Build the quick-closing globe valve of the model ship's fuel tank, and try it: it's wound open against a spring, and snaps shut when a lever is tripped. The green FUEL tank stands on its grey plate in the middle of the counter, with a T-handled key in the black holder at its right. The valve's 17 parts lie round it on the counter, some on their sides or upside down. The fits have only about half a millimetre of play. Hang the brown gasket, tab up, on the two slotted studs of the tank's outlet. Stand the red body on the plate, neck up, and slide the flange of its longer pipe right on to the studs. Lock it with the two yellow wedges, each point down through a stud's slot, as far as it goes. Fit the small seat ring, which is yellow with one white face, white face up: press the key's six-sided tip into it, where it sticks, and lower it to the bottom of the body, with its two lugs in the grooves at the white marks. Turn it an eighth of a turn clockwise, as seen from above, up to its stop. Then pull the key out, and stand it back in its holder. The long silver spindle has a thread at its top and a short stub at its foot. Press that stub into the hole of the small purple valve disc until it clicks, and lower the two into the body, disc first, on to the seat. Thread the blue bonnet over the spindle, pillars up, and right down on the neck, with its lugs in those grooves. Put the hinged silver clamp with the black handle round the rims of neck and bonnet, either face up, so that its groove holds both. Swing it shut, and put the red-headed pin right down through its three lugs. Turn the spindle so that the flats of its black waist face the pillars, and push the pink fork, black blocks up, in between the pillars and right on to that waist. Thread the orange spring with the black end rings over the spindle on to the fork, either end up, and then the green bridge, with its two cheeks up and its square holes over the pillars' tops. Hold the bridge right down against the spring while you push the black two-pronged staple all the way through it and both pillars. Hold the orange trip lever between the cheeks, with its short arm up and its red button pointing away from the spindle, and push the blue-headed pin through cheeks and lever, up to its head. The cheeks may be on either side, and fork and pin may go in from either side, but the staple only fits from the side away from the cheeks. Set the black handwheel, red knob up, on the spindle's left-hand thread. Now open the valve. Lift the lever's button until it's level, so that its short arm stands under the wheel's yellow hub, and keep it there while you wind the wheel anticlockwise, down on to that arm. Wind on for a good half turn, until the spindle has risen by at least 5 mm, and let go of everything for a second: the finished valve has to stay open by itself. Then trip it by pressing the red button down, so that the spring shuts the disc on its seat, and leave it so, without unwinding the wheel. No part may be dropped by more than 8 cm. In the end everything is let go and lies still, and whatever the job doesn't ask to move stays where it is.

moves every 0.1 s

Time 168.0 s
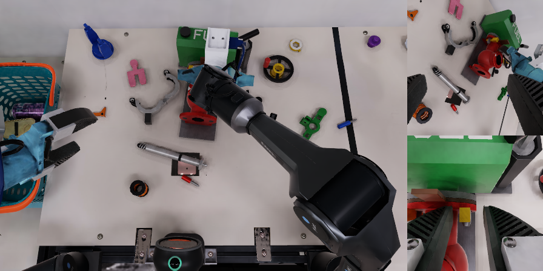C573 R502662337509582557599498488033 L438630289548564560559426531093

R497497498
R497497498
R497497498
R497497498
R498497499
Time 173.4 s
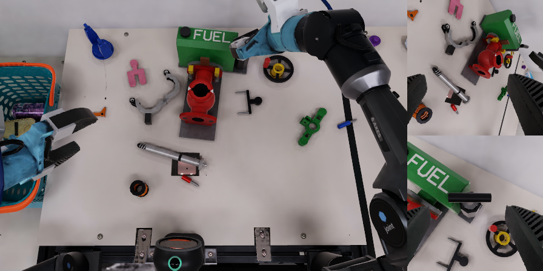C573 R522637345473579555588497547083 L438630289548564560559426531093

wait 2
R497507506
R494514511
R493517513
R492516511500500501500
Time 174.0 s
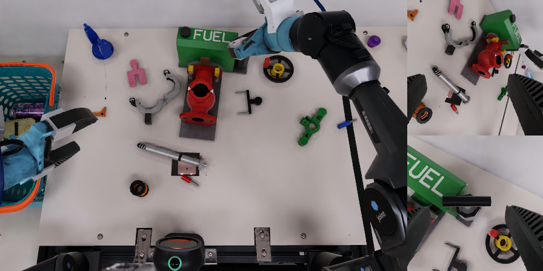C573 R522642348473579555589498546083 L438630289548564560559426531093

R492511509
R492507508
R493505507
R493504506
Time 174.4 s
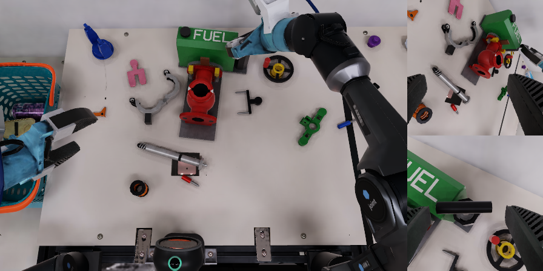C573 R521646351473579555589498545083 L438630289548564560559426531093

R493504505
R493504504
R493504504
R493502503
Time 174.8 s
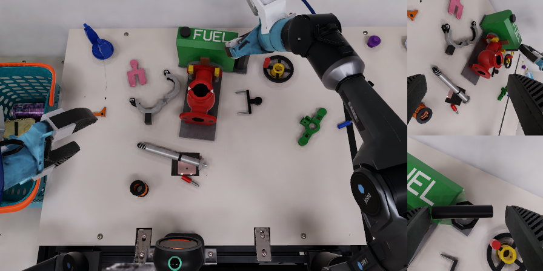C573 R520648353473579555589498545083 L438630289548564560559426531093

R494500502
R494498500
R495497500
R495497500
R495497500
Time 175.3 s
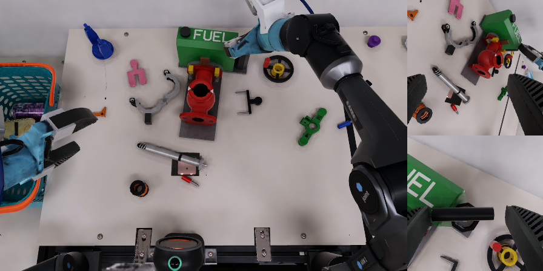C573 R520649353473579555589498546083 L438630289548564560559426531093

R496498499
R497499499
hold
hold
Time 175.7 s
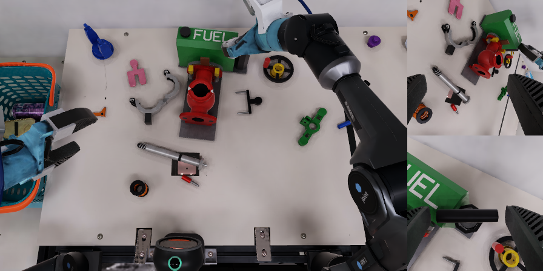C573 R519648353473579555589498546083 L438630289548564560559426531093

hold
R500499500500500500460
R501500500500500500460
R501500500500500500460
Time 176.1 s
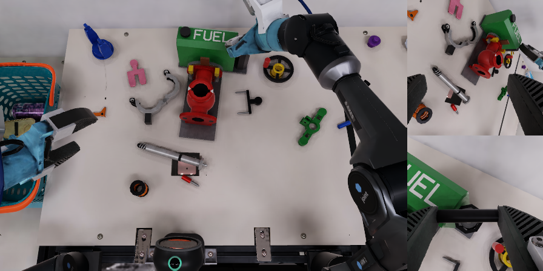C573 R519648353473579555589498546064 L438630289548564560559426531093

R500500500500500500460
R500500500500500500460
R500500500500500500460
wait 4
R500493500
R500486500
